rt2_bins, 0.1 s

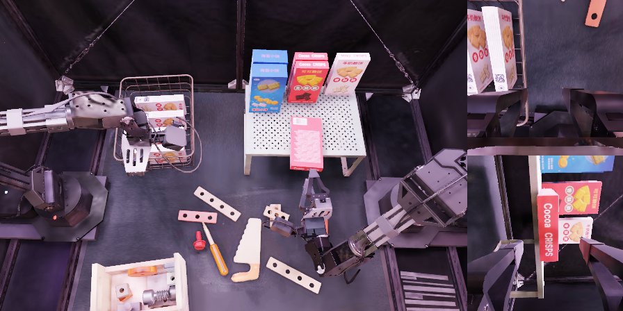R 39 -183 164, 99 12 -1, 1 1 100, 57. L 76 242 169, 0 2 -100, -100 -9 0, 40. Camera -293 8 957, 44 0 -90, 2 -100 1

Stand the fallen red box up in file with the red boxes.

0 131 128 128 128 127 128 44 128 128 128 128 128 128 76
